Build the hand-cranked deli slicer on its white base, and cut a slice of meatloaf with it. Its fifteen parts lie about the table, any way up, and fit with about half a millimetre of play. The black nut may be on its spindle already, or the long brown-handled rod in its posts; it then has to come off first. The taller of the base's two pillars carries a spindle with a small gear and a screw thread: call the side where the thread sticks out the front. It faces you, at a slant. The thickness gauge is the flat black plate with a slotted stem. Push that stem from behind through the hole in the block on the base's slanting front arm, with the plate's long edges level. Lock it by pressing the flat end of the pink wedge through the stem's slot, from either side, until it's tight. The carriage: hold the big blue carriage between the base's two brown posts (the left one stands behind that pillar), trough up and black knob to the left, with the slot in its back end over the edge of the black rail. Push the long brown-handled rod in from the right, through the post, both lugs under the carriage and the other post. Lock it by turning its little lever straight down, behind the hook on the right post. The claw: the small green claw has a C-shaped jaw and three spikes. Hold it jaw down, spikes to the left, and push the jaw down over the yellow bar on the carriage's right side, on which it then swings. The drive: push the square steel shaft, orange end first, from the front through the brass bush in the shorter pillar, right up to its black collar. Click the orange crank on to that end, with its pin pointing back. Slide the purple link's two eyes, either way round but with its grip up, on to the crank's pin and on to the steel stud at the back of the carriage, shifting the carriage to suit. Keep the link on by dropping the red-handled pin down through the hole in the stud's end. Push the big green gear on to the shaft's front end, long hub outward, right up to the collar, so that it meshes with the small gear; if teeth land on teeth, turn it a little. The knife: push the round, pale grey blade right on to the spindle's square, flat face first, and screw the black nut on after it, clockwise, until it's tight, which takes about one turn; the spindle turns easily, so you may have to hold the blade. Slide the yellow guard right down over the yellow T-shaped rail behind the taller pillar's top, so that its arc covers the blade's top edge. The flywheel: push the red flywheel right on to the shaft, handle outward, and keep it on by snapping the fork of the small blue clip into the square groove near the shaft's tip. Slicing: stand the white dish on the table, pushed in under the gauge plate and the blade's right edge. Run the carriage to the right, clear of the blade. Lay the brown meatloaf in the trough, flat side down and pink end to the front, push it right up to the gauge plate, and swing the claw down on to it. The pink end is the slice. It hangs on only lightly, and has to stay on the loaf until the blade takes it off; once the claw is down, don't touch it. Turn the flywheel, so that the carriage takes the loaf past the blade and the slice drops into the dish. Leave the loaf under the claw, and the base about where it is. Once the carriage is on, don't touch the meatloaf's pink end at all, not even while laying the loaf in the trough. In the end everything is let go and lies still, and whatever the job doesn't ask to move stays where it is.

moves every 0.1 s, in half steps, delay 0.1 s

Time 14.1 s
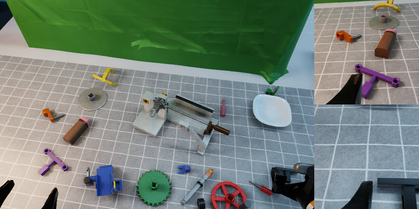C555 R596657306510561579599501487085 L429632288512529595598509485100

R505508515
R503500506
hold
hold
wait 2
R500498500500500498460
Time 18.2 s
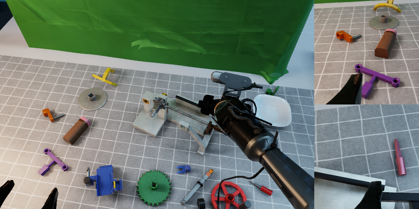C555 R550635348524574563595497468068 L429632288512529595598509485100

R433496498504520499490
R461494495504516497490
R470492493504516497490
R477490494504514497490
R477490494506514497490
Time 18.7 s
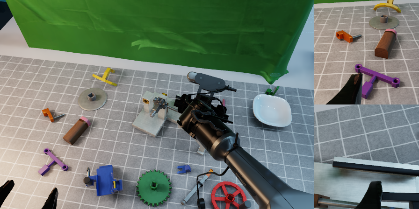C555 R535636348528573563592499460068 L429632288512529595598509485100

R476490492506514497490
R483492493503512495490
R490490492503510495490
R498490490501510496490
R500490488503510495490
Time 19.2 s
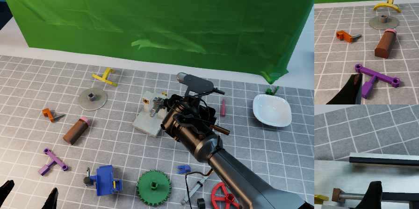C555 R529636347530571563590501457068 L429632288512529595598509485100

R500490488504508497490
R498490488504508497490
R502492489501508496490
R508494490501506494490
R513492494501506494490
